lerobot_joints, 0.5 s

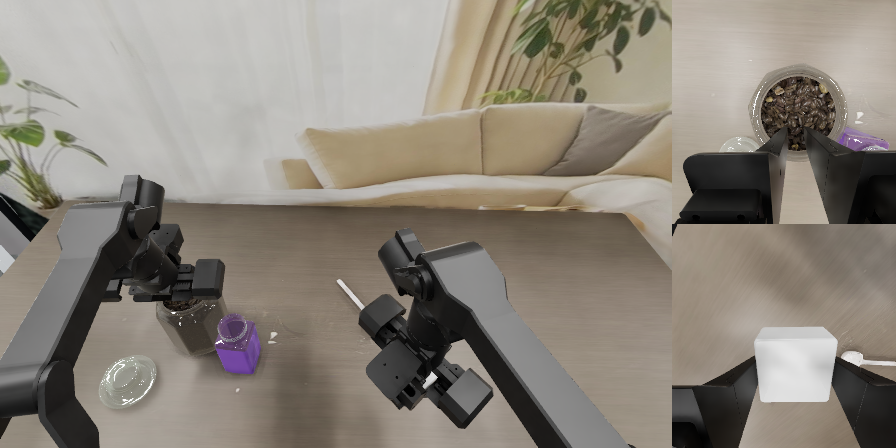R joints 21 110 107 -87 0 -111, 334 -93 160, 0 0 -100, 74 67 0, 54. L joints 10 119 118 -73 1 4, 453 301 157, 27 4 -96, 10 -100 -1, 16. Camera 106 17 686, 72 2 -70, 5 -100 2
{"right_j1.pos": 21.5, "right_j2.pos": 110.0, "right_j3.pos": 106.9, "right_j4.pos": -86.9, "right_j5.pos": -0.1, "right_j6.pos": -110.9, "right_grip.pos": 62, "left_j1.pos": 10.2, "left_j2.pos": 119.3, "left_j3.pos": 117.6, "left_j4.pos": -72.5, "left_j5.pos": 0.6, "left_j6.pos": 4.5, "left_grip.pos": 18}

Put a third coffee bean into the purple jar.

{"right_j1.pos": 21.5, "right_j2.pos": 110.0, "right_j3.pos": 106.9, "right_j4.pos": -86.9, "right_j5.pos": -0.1, "right_j6.pos": -110.9, "right_grip.pos": 15, "left_j1.pos": 11.9, "left_j2.pos": 122.8, "left_j3.pos": 117.4, "left_j4.pos": -68.8, "left_j5.pos": 2.9, "left_j6.pos": 12.1, "left_grip.pos": 18}
